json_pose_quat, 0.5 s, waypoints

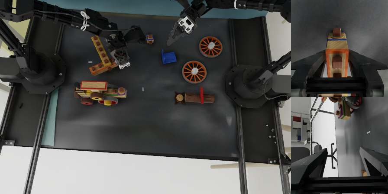R 87 -82 203, -63 66 -41, 52 -3 -85, 54. L 74 121 54, -2 -1 -100, -87 -50 2, 31. Camera -307 -14 811, 27 1 -96, 7 -100 1
{"right": {"position": [0.087, -0.082, 0.203], "rotation": [0.533, -0.709, -0.450, 0.108], "gripper": 0.054}, "left": {"position": [0.074, 0.121, 0.054], "rotation": [0.009, 0.865, -0.502, -0.007], "gripper": 0.031}}

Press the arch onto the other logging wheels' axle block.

{"right": {"rotation": [0.533, -0.708, -0.450, 0.110]}, "left": {"position": [0.122, 0.199, 0.089], "rotation": [0.205, 0.845, -0.494, 0.007], "gripper": 0.000}}
